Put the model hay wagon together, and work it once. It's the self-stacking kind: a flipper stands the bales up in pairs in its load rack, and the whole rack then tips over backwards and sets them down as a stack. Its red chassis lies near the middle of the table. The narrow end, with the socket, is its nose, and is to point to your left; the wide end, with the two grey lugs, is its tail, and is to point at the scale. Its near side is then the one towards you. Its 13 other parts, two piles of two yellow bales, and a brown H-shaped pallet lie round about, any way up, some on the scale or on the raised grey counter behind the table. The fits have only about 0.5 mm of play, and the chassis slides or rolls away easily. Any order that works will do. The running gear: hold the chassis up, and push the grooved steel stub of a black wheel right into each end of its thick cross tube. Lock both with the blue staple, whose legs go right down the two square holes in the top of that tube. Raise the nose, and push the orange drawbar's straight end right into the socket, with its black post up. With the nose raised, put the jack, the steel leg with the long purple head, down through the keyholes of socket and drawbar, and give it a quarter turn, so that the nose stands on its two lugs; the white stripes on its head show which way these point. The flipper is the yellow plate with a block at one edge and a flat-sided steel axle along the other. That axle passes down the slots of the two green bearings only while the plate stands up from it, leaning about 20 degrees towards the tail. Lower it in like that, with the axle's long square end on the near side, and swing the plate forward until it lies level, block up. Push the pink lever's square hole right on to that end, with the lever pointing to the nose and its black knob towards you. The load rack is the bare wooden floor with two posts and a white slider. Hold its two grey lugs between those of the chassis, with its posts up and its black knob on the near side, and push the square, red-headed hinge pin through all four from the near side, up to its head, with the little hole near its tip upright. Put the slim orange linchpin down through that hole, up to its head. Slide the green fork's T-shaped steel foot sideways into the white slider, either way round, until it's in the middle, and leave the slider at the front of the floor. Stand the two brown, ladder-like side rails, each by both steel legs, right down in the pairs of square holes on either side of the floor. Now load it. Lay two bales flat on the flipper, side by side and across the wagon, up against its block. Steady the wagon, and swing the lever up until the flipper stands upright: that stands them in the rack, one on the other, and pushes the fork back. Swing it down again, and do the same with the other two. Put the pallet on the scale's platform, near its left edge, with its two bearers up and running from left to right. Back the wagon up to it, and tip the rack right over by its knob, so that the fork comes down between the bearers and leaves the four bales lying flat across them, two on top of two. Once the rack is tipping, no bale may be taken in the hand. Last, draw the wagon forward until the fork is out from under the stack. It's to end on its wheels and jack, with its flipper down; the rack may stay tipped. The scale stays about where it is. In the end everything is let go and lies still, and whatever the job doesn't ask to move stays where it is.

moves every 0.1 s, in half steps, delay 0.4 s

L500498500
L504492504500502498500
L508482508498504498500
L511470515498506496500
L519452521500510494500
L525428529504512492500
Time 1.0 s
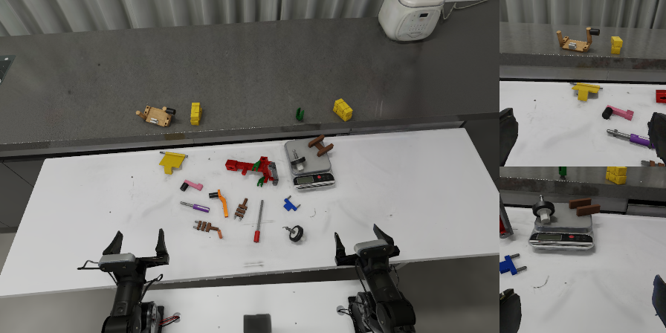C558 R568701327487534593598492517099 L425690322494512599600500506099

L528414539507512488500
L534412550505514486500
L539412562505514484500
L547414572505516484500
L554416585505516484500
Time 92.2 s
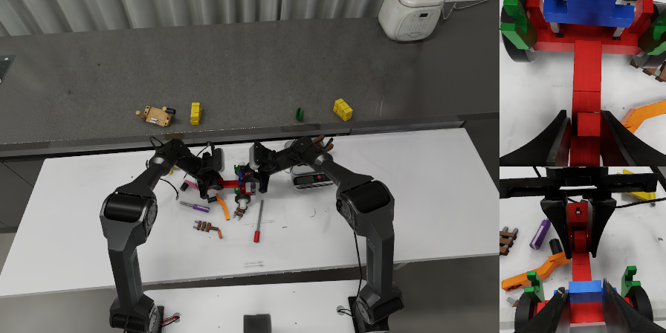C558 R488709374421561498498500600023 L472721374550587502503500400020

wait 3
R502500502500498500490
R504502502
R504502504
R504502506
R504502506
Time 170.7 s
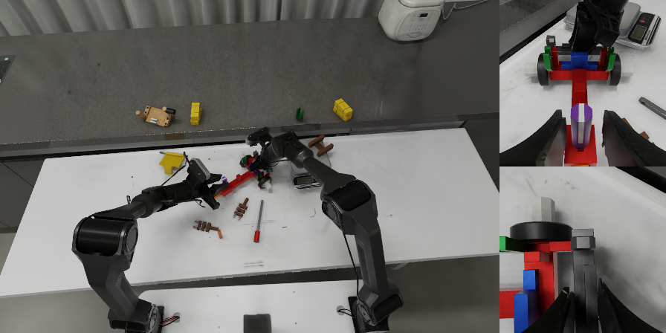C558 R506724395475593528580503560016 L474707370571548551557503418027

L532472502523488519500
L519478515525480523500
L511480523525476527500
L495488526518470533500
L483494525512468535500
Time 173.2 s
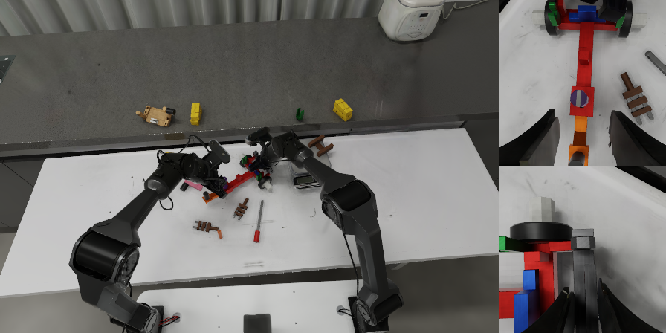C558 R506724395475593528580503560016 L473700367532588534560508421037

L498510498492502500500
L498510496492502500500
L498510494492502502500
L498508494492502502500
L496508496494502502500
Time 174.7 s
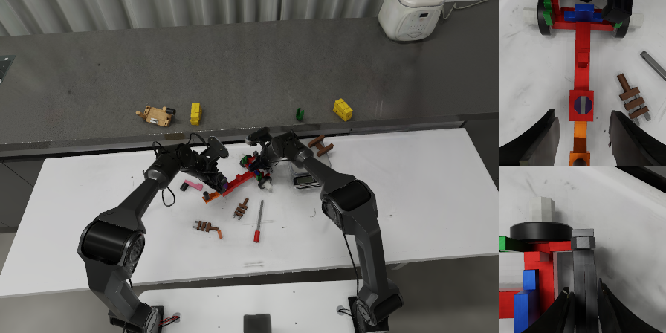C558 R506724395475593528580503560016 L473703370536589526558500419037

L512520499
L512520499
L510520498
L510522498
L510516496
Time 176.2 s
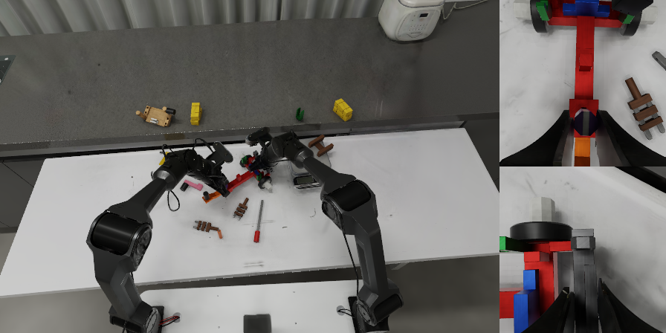C558 R506724395475593528580503560016 L475710371536590526558501419016

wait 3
L500500500500488500490
L498500500500474500490
L498500500500464498490
L498502500500460498490
L498502502500460500490
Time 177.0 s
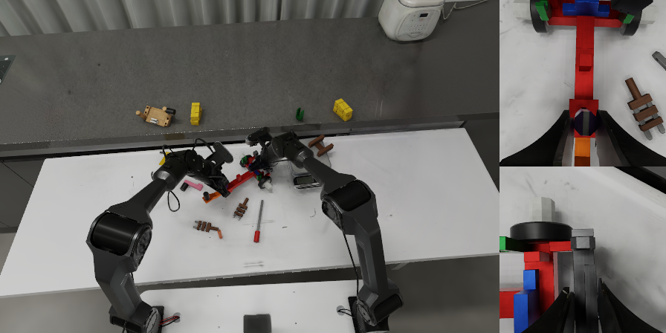C558 R506724395475593528580503560016 L476711371536589527559501419016

L500500502500462500490
L498500502500464500490
L498500502502464500490
L498500502502466500490
L498500502502466500490
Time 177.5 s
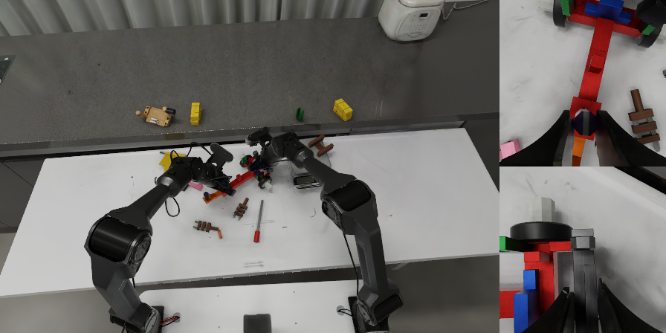C558 R506724396475593528580503561016 L476711371528589536578501437016

L498500502500466500490
L498502502500466502490
L498502502500466502490
L498500502500466502490
L498500504500464502490
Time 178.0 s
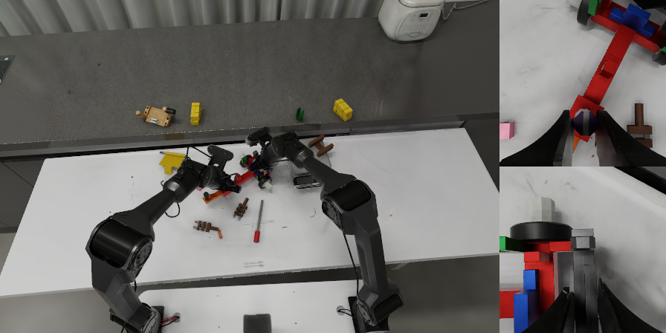C558 R506724396475593528580503561016 L476711371518589542591501458016

L498500504500464504490
L498500504500462504490
L498500504500460504490
L498500504500458504490
L498500504500456504490
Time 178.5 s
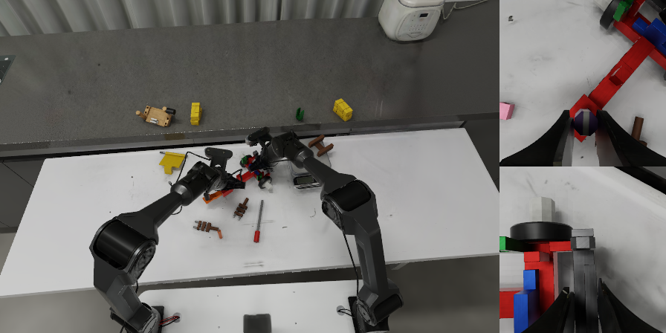C558 R506724395475593528580503561016 L476711370509589545598500479016

L496500504502454506490
L496500504502454506490
L496500502502452506490
L496500504502452506490
L496498504502452506490
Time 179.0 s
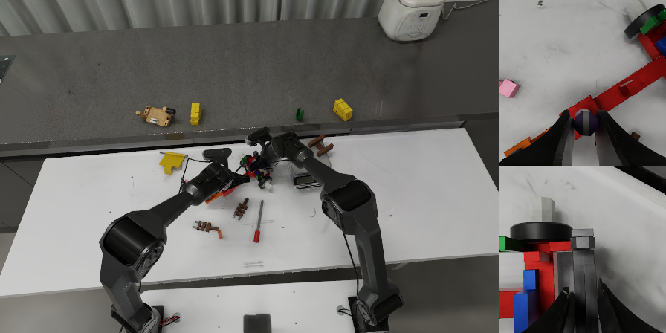C558 R506724395475593528580503561016 L476711370495589545599500512016

L496498502502452506490
L496498502502456506490
L494498504504460506490
L494498502504474506490
L494498502504486508490
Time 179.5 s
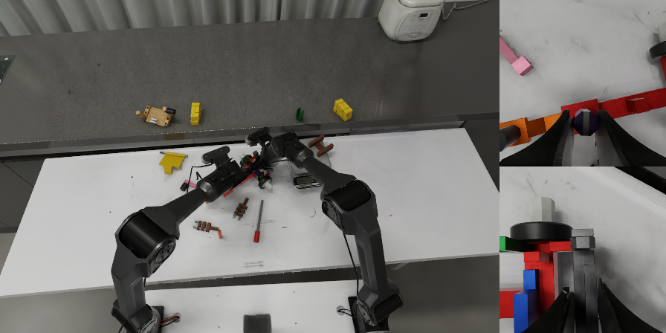C558 R506724395475593528580503561016 L476711370481589541591501541016

L496498504502494508490
L496498504502498508490
L496498504502500508490
L496498502504500508490
L496498502502500508490
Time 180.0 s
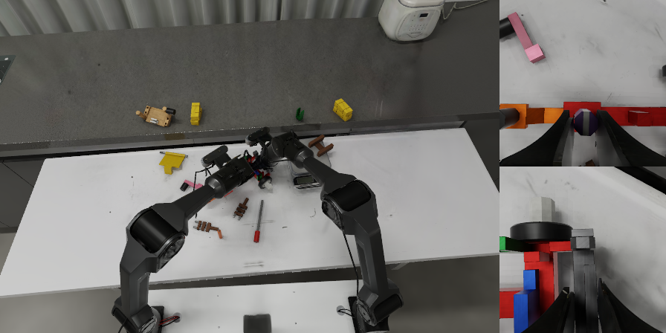C558 R506724395475593528580503560016 L476711370474589536581500558016

L496498502
L494498502
L494498502
L496498502
L496498502
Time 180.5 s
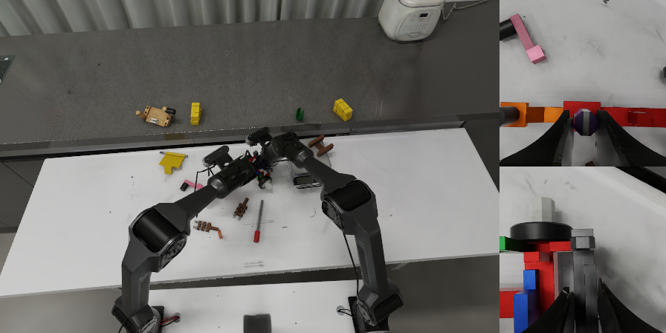C558 R506724395475593528580503560016 L476711370471589536581502559016

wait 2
L498498502502500500514
L498498502502500500512
L498498502500500500509
L490494502
L488492503
L488492503
L490494502
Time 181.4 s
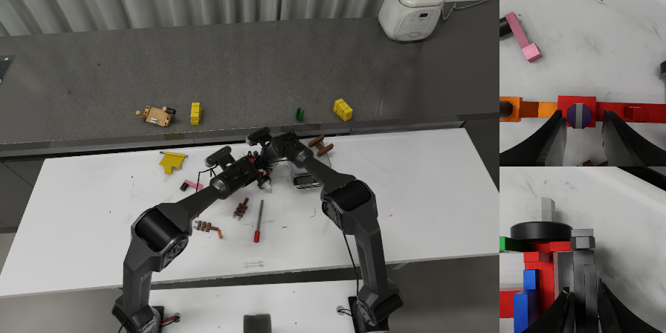C558 R506724395475593528581504559016 L478712370472588537582502558027

L492494502
L494494500
L496494500
L500494500
L500496500
L500496500
hold
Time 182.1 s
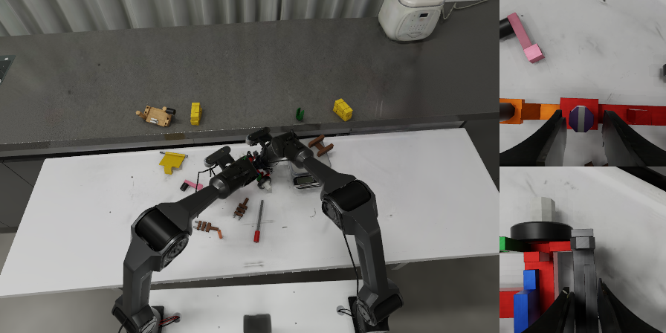C558 R506724395475593528581504559016 L477712370471588537581503558027

hold
hold
hold
L504484496502502498500
L508468490504504496500
L513452487504506494500
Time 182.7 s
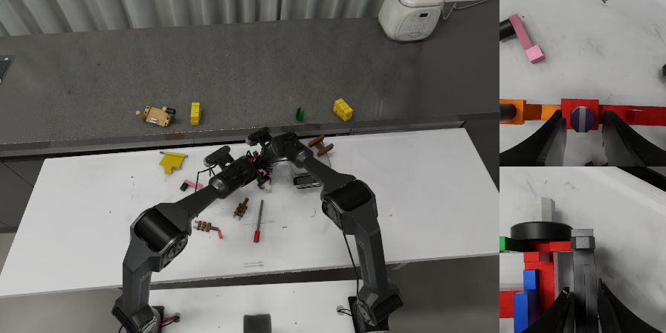C558 R506724395475593528581504559016 L477711370471588537581502558027

L513444483504506494500
L508448496502512494500
L501452514500518494500
L483468527494526498500
L462480536490528502500
L448494538486530503500
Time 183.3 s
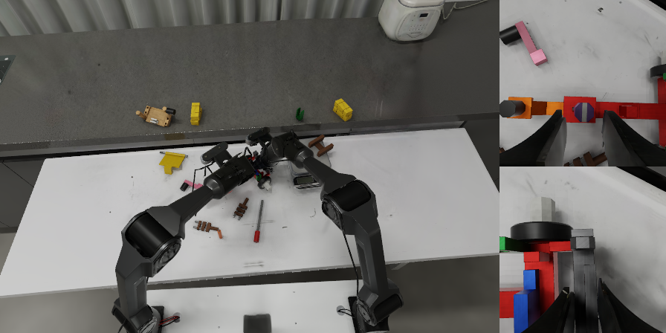C558 R506724395475593528580504559016 L477702369475588540582498557027

L444500539484532503500
R498498500 L440506539484534501500
R496498498502500496490 L440510539486534501500
R496498498 L438518539486534499500
R500498500 L438524539486534499500
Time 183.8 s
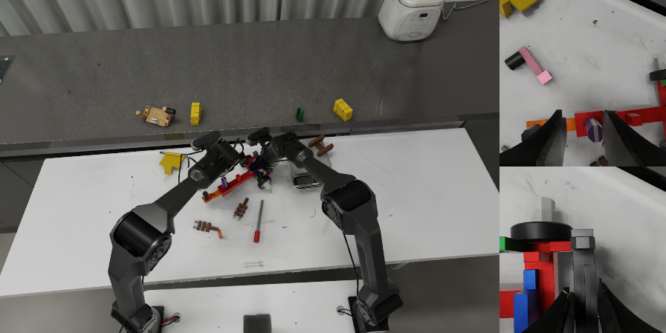C558 R506724395475593528580504559016 L470698373480591536590502544027

L438532541486536497500
L440536541488536495500
L466528532494526494500
L466528534496524492510
L460530538498524492510
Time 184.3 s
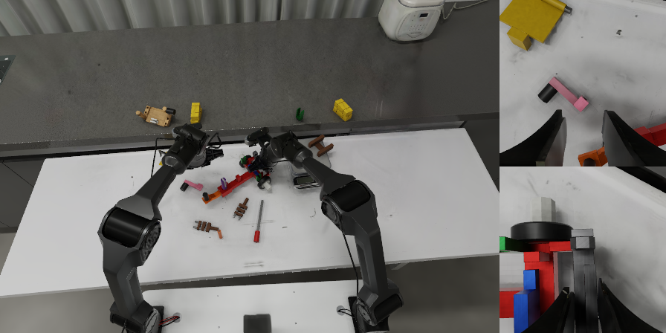C558 R506724395476593529580503560016 L453700379485595527597509523027

L470526535500522492505
R500498500500500500514 L462532534500522492500
R500498500500500500508 L456536536500524490500
R500498502500500500505 L466534534500522490500
R498484506 L466534532502518490500
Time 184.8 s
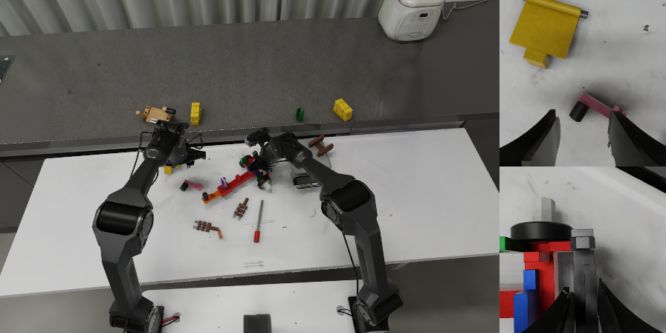C558 R506724395476593529580502560016 L439706383491598520600509503036

R496482508506498502500 L474532531504514490500
R496484506 L478530531507514488500
R496484506 L485528529507512488500
R498484506 L489524527506510490500
R498486506 L497522526506506490500
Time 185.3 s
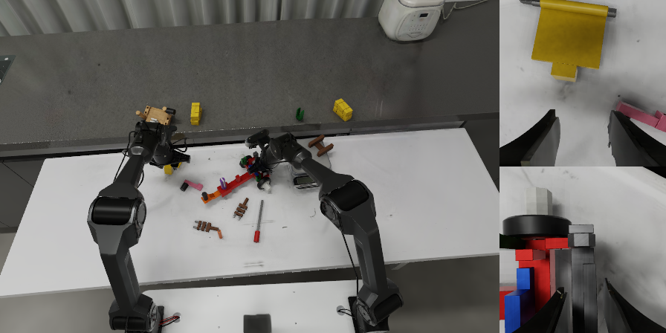C558 R506726394477594527581503559024 L428712385495598517599507489036

R498488506 L503518524506504492500
R496492504 L505516524506502492500
R498496504 L505516522506500490500
R498496504 L505516524508500490500
R498498504 L505514524508500490500
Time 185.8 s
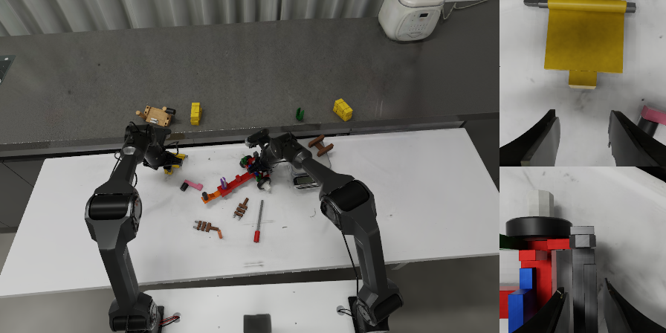C558 R506725394477593527581503559024 L423717387498599516598504482036

L509510520508500492500
L513508519506498492500
L515506517506498492500
L515506517506498492500
L515504517506498492500
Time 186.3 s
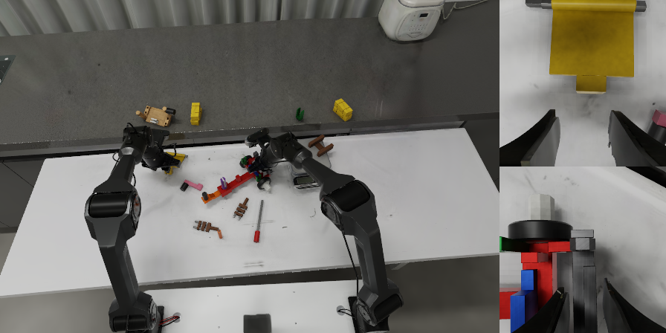C558 R506724395477593528581502559024 L421720388500599516598504480036

L515504517506498492500
L511502515504498494500
L508500510
L506498506
L504496504
L502496504
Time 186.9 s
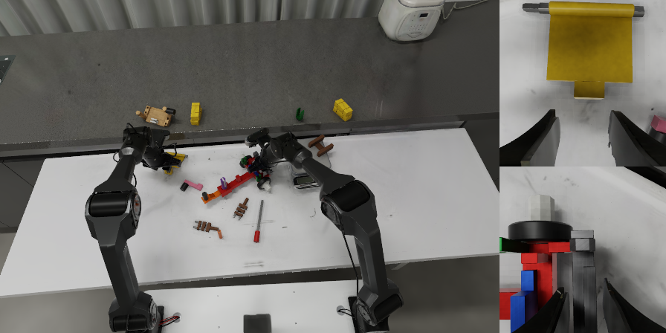C558 R506724395477593528581502559024 L422721389502599517598502481036

hold
hold
hold
hold
L502514502
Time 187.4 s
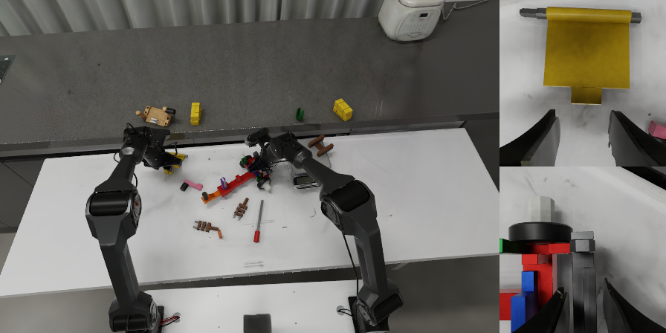C558 R506724395477593528581502559024 L423721390502598518598501481036

L506526504
L506530506
L506530504
L508528502
L508526500
L506522498
L506522496
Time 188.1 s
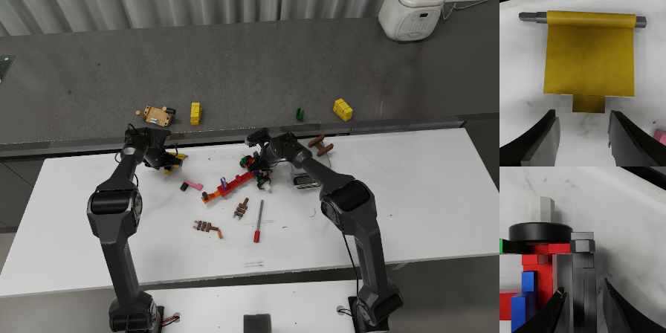C558 R506724395477593528581502559024 L422723391502598518598501481036

L506524496
L506524496
L506518494
L506512494
L506508494
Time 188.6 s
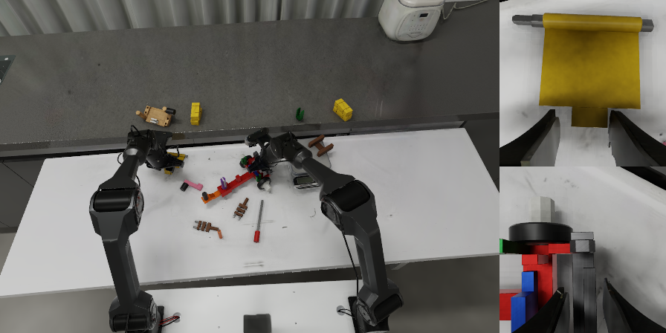C558 R506724395477593528581502559024 L423727392502598519598501481036

L506508494
L506508494500502500463
L506506494500502500463
L506506494498502500475
L506504494498502498475
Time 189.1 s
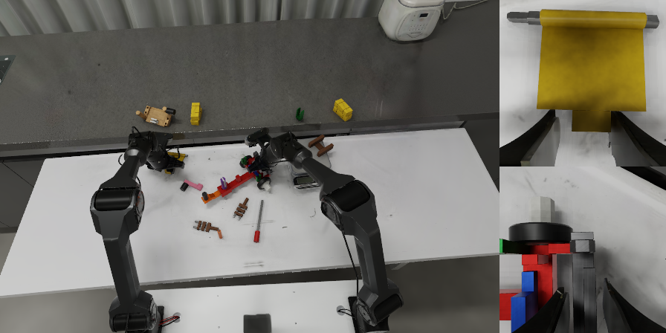C558 R506724395477593528581502559024 L423729392502598519598501482036

L504504494498502498474
L504504494
L504504496
L504504496
L502504496
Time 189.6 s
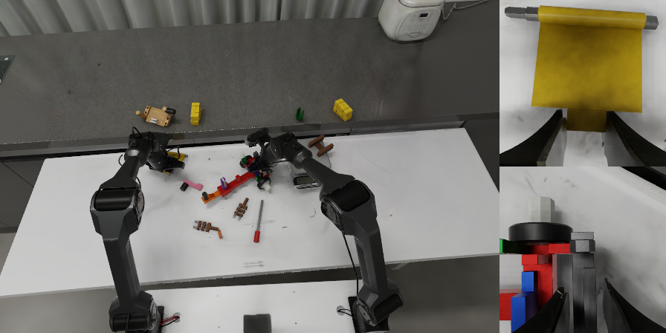C558 R506724395477593528581502559024 L423729392502598519598501481026

L502504496
L502504496
L502504496
L502504496
L500502496
L500502496
L500502496
hold
R500484500 L498486498500496502490
R500468500 L494470498498494502490
R506452498 L496466496498490500490
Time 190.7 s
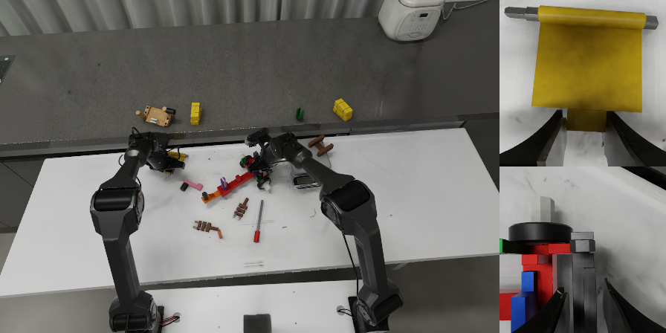C558 R506724395477593528581502559024 L423729392503598520598501481026

R510440496498502498500 L496462496498486500490
R511428484502504506500 L492462498502482502490
R511420475505506514500 L488462501502480502490
R504426458511508523500 L484462503504478502490
R496438452517508529500 L482462503504476504490
R494456452521508531500 L482462501506474504490
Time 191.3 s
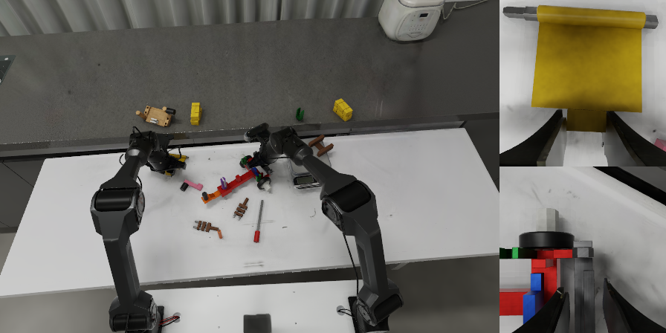C558 R506716396476593529580502560024 L425728389504599514599498486026

R494468452523508531500 L482462501506472504490
R498484454523508527500 L482462499506468504490
R502494456525508523500 L482464497506464504490
R508504462527508519500 L482464497506464506490
R514512465529508515500 L482464497506464506490
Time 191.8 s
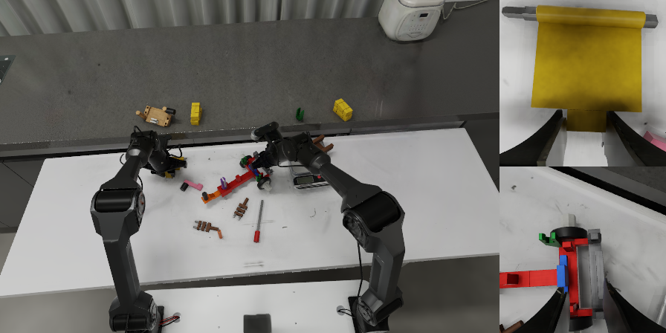C558 R507704386463584541582509556024 L425727386503599510600497501026

R519520471530508509500 L484466497506464506490
R523524473530508505500 L484466497506464506490
R525530477532506502500 L484468495506464506490
R525534479534502498500 L484470495506462506490
R523540481534498494500 L484470495506462506490
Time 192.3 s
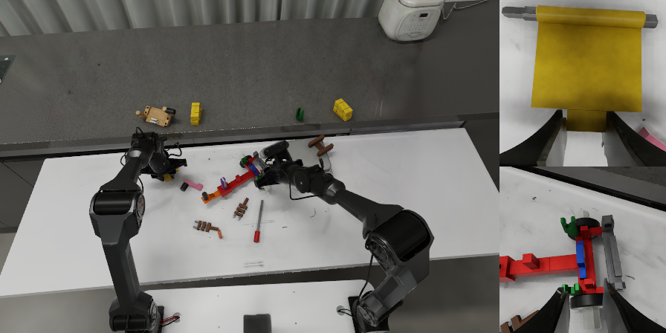C558 R509705375456571555583509555024 L425726383500600508597498525026

R519540483535494490500 L484470495506464508490
R508544490533492488500 L484470495506464508490
R500552494531490487500 L484472495508464508490
R494552504522492493500 L484474495508464508490
R487546511516492501500 L482474495508464508490
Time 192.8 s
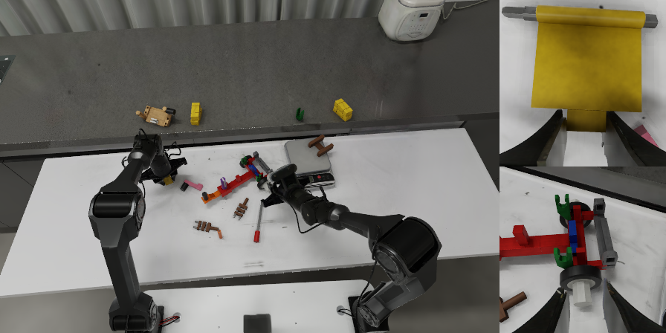C558 R514712369458559569584496555024 L426726379497600505588500548026

R489530512510496502500 L484474497508464508490
R494516508506498502500 L484474499510464510490
R500508506 L484476497510464510490
R502506506 L484478497510466510490
R502506506 L484478497510466510490
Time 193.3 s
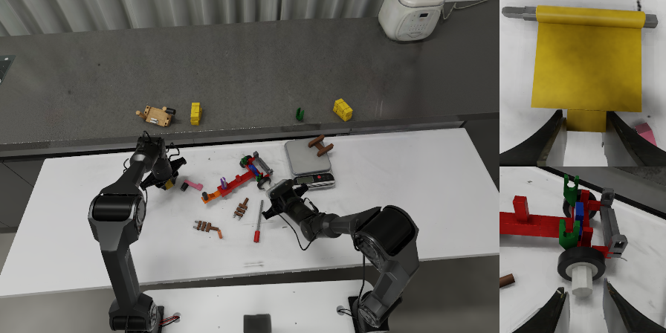C558 R513720368456552573579485559024 L427725375494600502573503568026

R502506506 L486478499512464511490
R502504504 L486480499512464511490
R504502504 L486480497512464511490
R504502502 L486482497512464511490
L486484497512464511490
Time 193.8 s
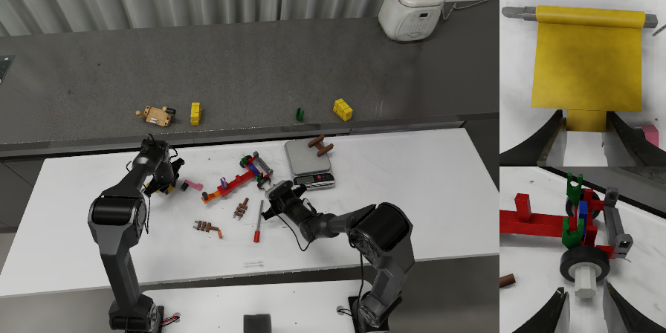C558 R512721369455551574579485559024 L429725371491600500555505584026

L486490497512464511490
L488494497512466511490
L486498503512476511490
L484500509510486510490
L481500513510492508490
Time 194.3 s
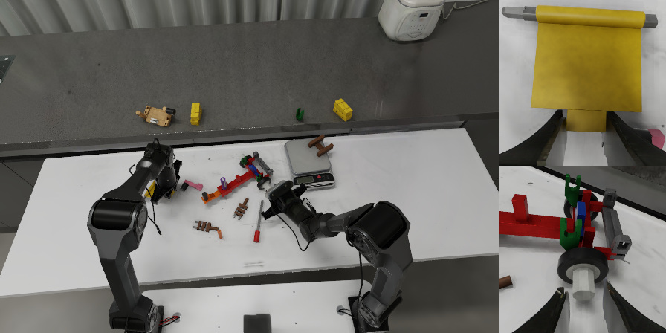C558 R513721369455550574580484558024 L430726367488599500532504595026

L479498513508496508490
L479502513506498508490
L479504513506500508490
L479508513506502508490
L479506511504502508490
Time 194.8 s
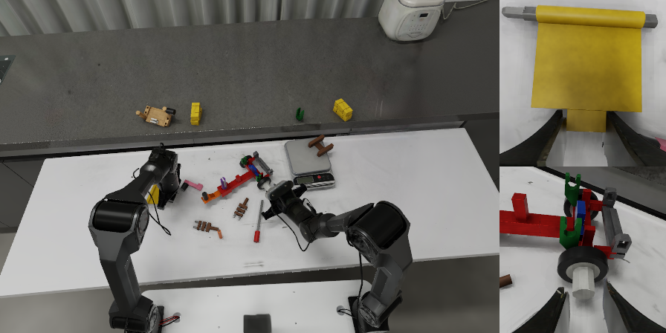C558 R513721369455550574580484558024 L431728366486599501520502598026

L480504509502502506490
L480504509502500506490
L480504509502502506490
L480504509502500506490
L480504509502500506490
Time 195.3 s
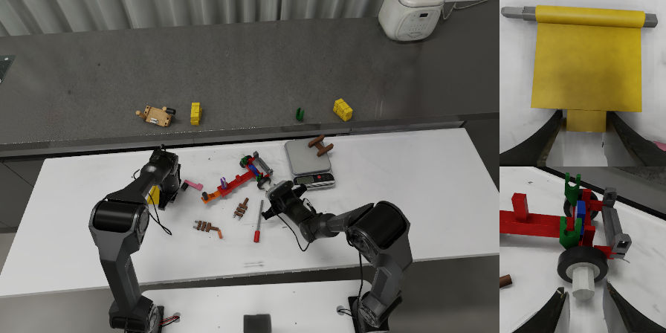C558 R513721369455550574580484558024 L431729366486599503520500598026

L482502507502500506490
L488502505
L490500504
L492500502
L494500502
L496500502
hold
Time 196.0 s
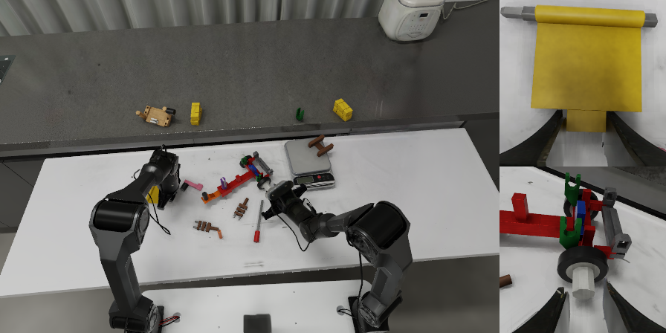C558 R513721369455550574580484558024 L430729367484599504521500598026

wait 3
L500500500498500500514
L500500500498500500513
L502500498500502500510
L504492500
L504490500
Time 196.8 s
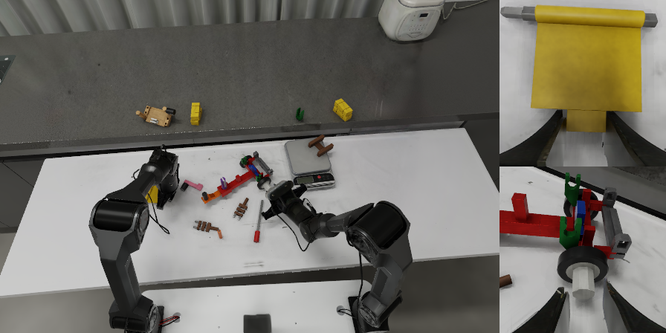C558 R513721369455550574580484558024 L429729367483598504520500598027

L504490500
L504492500
L502494500
L502496500
hold
hold
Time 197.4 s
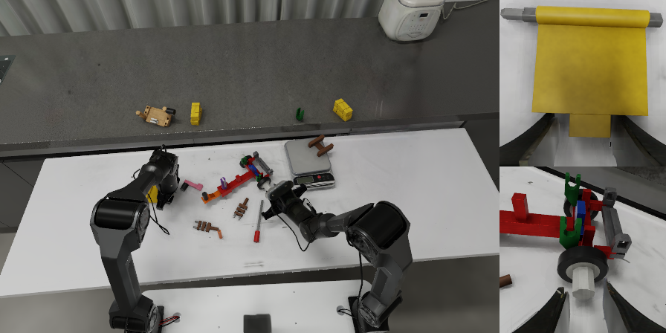C558 R513721369455550574580484558024 L429730367483598503520501598038

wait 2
R493510512 L504482500
R487520523 L508464500
R483522529 L512446499
R480516533 L516436499
R481510529504500504500 L514446499496510500500
